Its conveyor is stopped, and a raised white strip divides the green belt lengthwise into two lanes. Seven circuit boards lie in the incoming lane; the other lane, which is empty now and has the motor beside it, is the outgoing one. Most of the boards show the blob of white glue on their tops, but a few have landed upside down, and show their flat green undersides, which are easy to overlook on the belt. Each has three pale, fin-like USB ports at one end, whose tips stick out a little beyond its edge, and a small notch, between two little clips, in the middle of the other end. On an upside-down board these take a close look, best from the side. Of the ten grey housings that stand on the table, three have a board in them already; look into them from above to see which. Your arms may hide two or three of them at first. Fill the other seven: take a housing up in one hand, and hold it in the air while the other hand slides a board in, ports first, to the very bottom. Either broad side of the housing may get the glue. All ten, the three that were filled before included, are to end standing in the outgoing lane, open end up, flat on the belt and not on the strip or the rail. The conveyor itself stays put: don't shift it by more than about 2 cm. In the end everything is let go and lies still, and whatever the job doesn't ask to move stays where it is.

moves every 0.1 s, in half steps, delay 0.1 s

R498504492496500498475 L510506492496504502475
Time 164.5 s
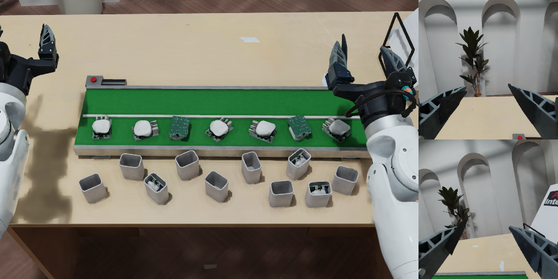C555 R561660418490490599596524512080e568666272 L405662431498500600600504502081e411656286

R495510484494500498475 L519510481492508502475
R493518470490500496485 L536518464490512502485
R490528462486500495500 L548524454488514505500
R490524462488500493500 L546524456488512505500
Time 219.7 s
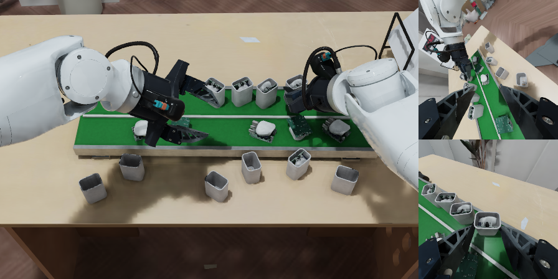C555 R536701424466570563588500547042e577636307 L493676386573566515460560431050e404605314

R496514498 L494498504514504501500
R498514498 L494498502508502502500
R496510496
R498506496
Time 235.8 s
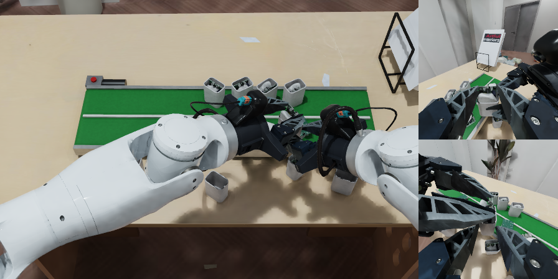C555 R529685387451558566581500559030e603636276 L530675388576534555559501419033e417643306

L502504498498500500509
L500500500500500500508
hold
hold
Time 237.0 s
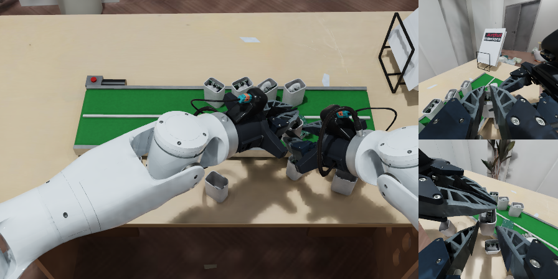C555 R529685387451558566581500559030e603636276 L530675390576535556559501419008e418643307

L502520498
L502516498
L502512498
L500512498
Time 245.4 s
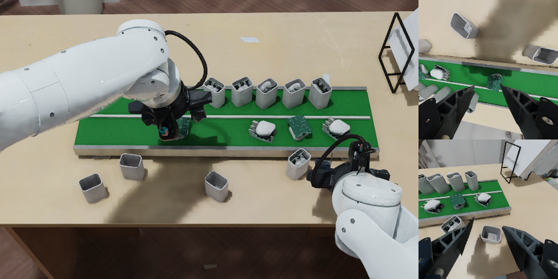C555 R556701378517568572597501476054e589657264 L479694398514595527401515501050e421605324

R499498488498518500500 L488508505509516516500
R497500488496518502500 L488510501509516516500e500506500
R496498492498514502500 L494508498506512510500e498508498
R498498494500512502500 L494510498504510508500
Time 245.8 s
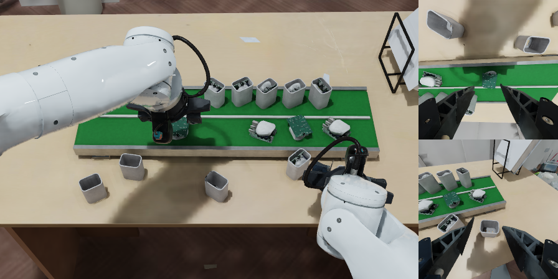C555 R556701376525569568594500465054e584660264 L477695399508594532401505512050e421605324

R502500490500512500500 L490508500504512510500
R502500494498508500500 L494506498502508508500
hold
hold
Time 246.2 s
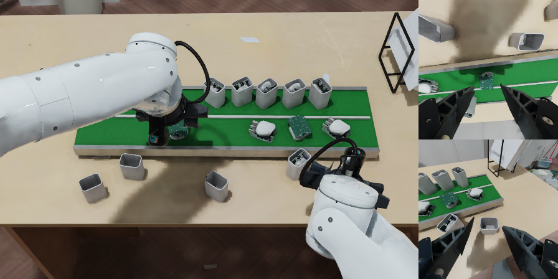C555 R556702374528570566592500460054e581662265 L476696399506594534401500517050e421605324

hold
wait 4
R504508502 L500510500
R506516506502498500500 L502518500
R508530508 L502534498
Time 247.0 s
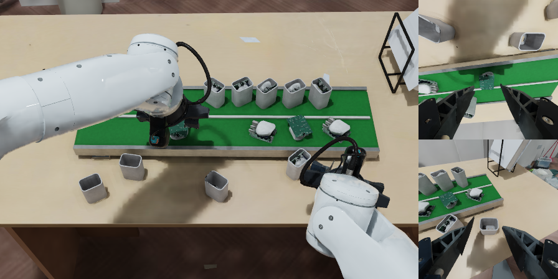C555 R557702375528569566592501460054e581662265 L476697399506594534401500517050e422606324

R508544506500496498500 L500544498
R506544502 L498544498
R504536498 L498536498
R502526498 L500526498
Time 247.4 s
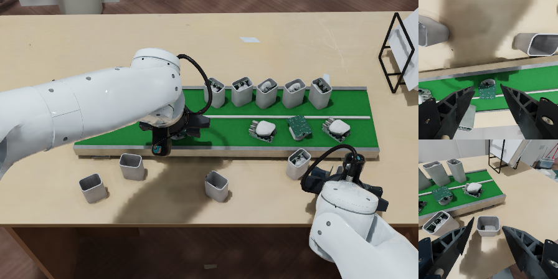C555 R558709376528569567592500462054e582661264 L477705399506594534401500517050e424609324

R500520498 L500520498
R498512498 L500512500
R496508498 L498508500
R496504498500500502460 L498506500500498500460
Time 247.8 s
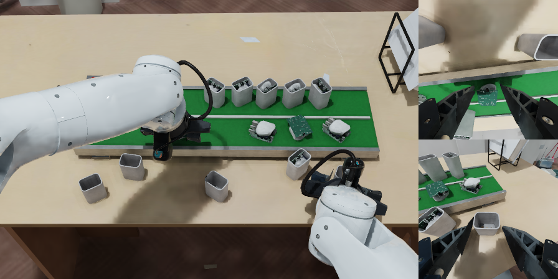C555 R558712376528569567592500462054e582662264 L477707399506594534401500517050e425611324

R498504500500500502460 L498504500500498500460
R498502500500500500460 L498502500500500500463
R498502500500500500460 L498502500500500500467
R498500500500500500460 L498502500500500500467
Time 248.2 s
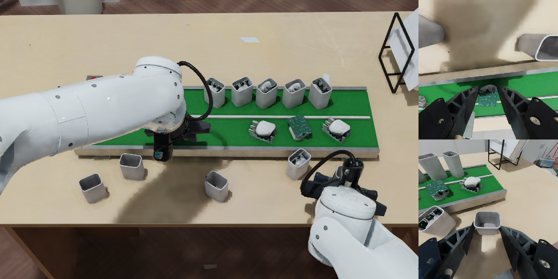C555 R558712376528569567592500462042e582662264 L477707399505594534401500517034e425611324

L500502500500498500467
R498486500 L500488500
R498472500 L498474500
R500446502 L500444502
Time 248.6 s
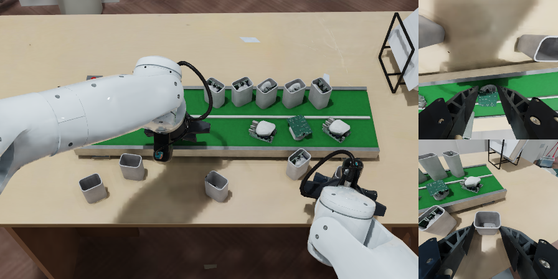C555 R557711376527570566592500462042e582661264 L476706399505594534401499516034e424610324

R504428502 L502426504
R504446504 L504446506
R502476506 L504478504
R502496500
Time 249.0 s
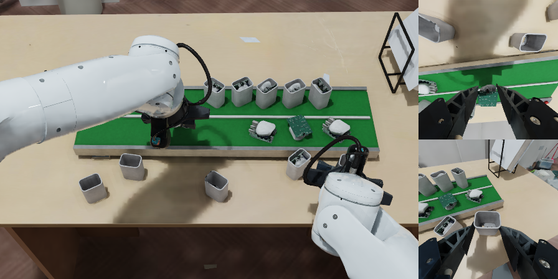C555 R557702376527569567592500462042e583661265 L476697399505594534401500516034e422606324

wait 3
R498498500500492500490 L506494498494496496490
R494496502500484500490 L510492494490492492490
R490492502500472500490 L522484495483484487490
R484488503500464500490 L530478491477478481490
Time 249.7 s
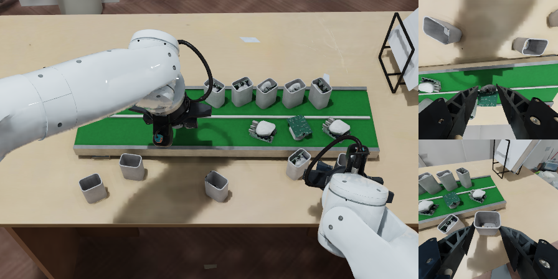C555 R555701376519570569596501473042e587658264 L479695397508596527401506509034e423605324

R484486503500462498490 L536474490477476481490
R484486503500460498490 L535476488477476481490
R482484503502460498490 L539476486477478481490
R486484505502462496490 L535476488477476481490
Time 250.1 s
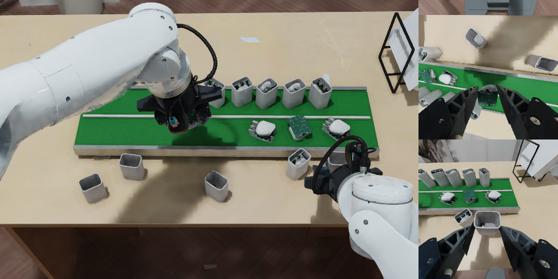C555 R550698377498570572600501501042e596650263 L486690394519597512403520490034e427606325

R482486503500462498490 L535476488477476481490
R484486505500460498490 L535476488475476481490
R488486507500462498490 L537476488475476483490
R490486506500462498490 L537476488477476483490
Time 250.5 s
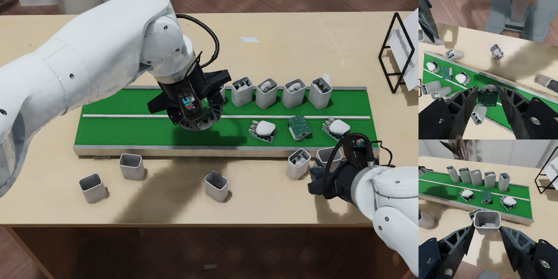C555 R545696377478570568595502530042e603642265 L494685391531595498409529469034e431607326

R486486507502462498490 L537476486477476481490
R488486509502462498490 L535478486475476481490
R486486509502462498490 L535478486475476481490
R487484511502462498490 L537478486475476481490
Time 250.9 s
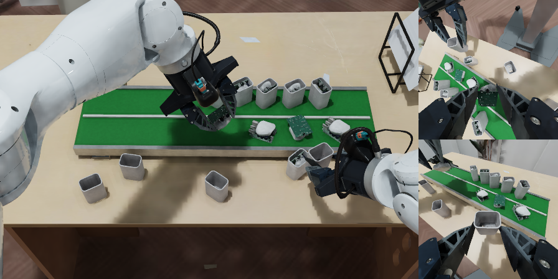C555 R541694377459570559583501556042e606635269 L502679387545589488421534449034e434608327

R484482509502462498490 L535476486475476481490
R485482511502462500490 L537476486475476481490
R485482511502462500490 L537478486475478481490
R481484511500462500490 L537478484475478481490
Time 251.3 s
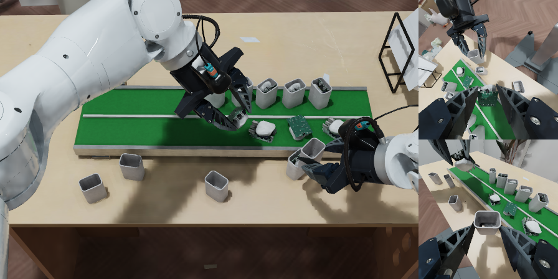C555 R537691377444570545564501577042e606632276 L509674384559579482435533431034e434611326

R479482511500462500490 L535478484475476481490
R479482511502462500490 L535478484475476481490
R478482509502462500490 L535478484475476481490
R478482509502462500490 L535476484475476481490
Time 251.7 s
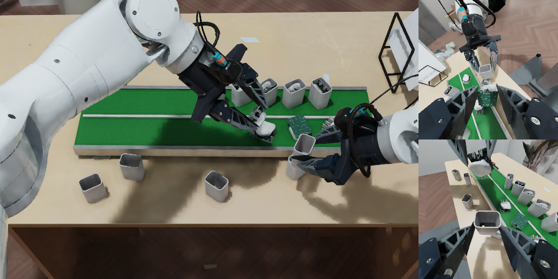C555 R532689377434570528540501592042e602631285 L517669381572566480453526416034e432614325

R477482511502462500490 L535476484475476481490
R479484511502464500490 L533478484477478481490
R486490509500478500490 L519490489485488489490
R492492506500484500490 L518496493485488489490
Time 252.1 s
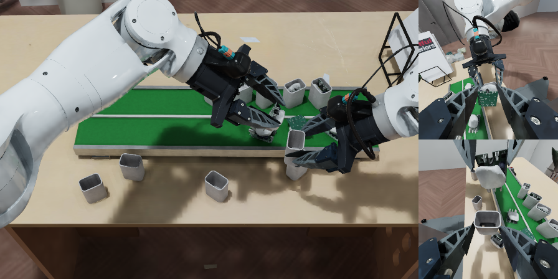C555 R529686378429569512518501598042e596629295 L523664379582554482468518407034e428617324

R494496502500484500490 L522494495481482485490
R492496504500488500490 L518498493485486489490
R496498504 L514502495486488491490
L516500499485486489490
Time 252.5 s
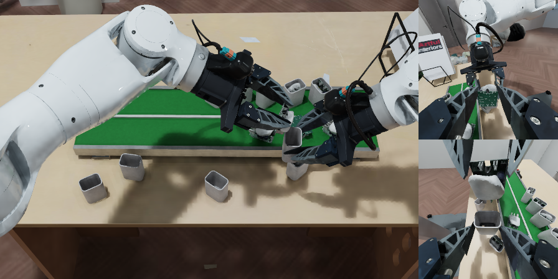C555 R528685379428569507510501600042e593629299 L527663378588545485479509403034e426621322

L514504497485486489490
L512504497490490492490
L512502497490490492490
L514500499490490492490
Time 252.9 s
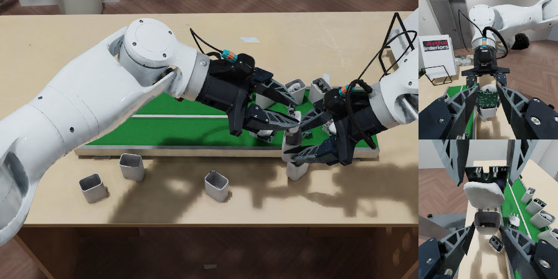C555 R528685379428569506510501600042e593629299 L530662378592538489487502401034e426624321

L510504498492494494490
L504504500
hold
hold
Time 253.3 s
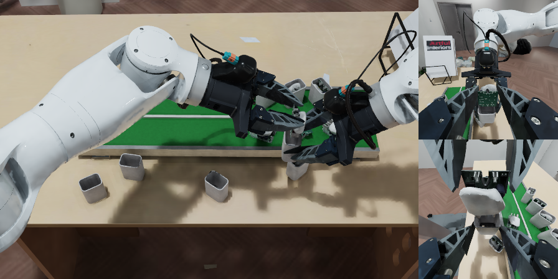C555 R528685379428569506510501600042e593629299 L531663378593536490490499401034e425626320

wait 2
L500506500
L500510500
L500512502
L500514502
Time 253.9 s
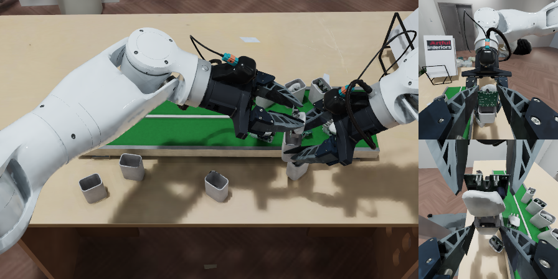C555 R528685379428569506509501600042e593629299 L531664378593535490490499401034e426626320

L500516500
L500520498
L500516498
L498516498
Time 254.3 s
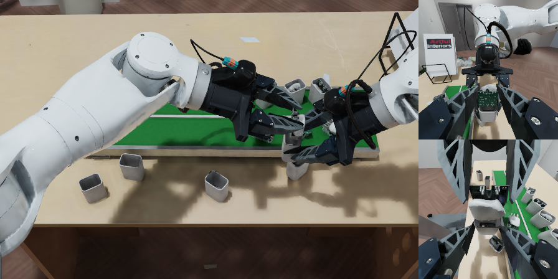C555 R528685379428569506509501600042e593629299 L531667378593535490490499400034e427627320

L498516498
L500514498
L500514498
L500516498
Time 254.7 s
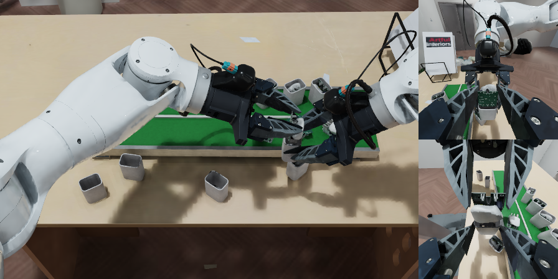C555 R528685379428569506509501600042e593629299 L531668378593535490490499401034e427628320

L498516498
L500516498
L500516498
L500516498
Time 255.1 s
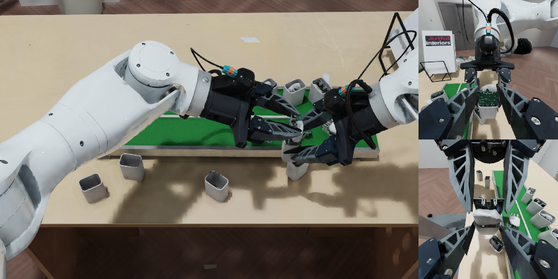C555 R528685379428569506509501600042e593629299 L531671378593535490490499400034e428629320

L498516498
L500516498
L500514498
L500514498
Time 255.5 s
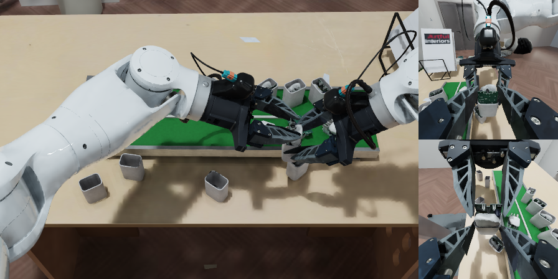C555 R528685379428569506509501600042e593629299 L531673378593535490490499400034e429630320

L498518498
L500516498
L500510498498500502514
L500504498498500502509
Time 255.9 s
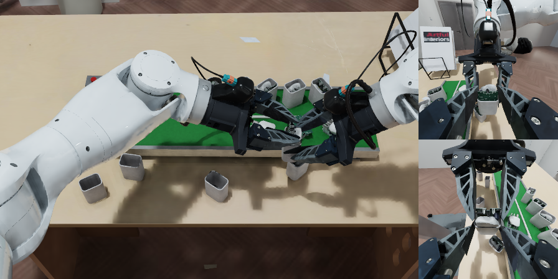C555 R528685379428569506509501600042e593629299 L531675378593535490490499400034e430630320

L498502498500500502507
hold
hold
hold
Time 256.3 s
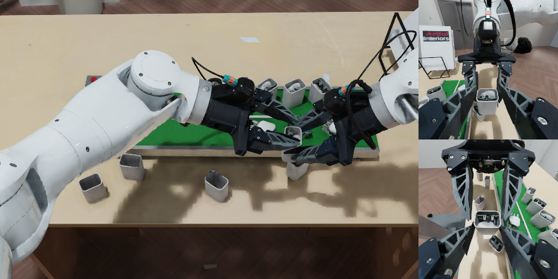C555 R528686379428569506509501600042e593629299 L531676378593536490490499401042e430630319

L498500500500500500478
L496498500500500500478
L496496500500500500475
L496494500500500500486
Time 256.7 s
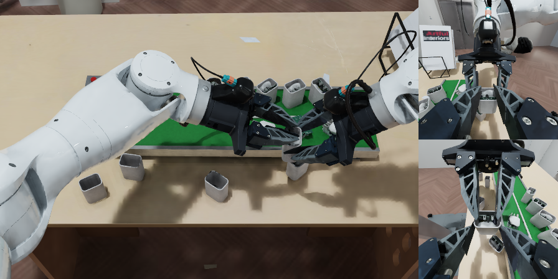C555 R528686379428569506509501600042e593629299 L530675378593536490490499400016e429630319

L498500500500500500493
L500508500
L500514500
L500518498
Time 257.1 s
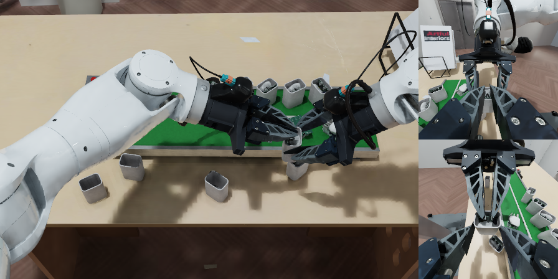C555 R528686379428569506509501600042e593629299 L530676378593536491490499400008e429630319

L500514498
L500512498
L500512498
L500510498
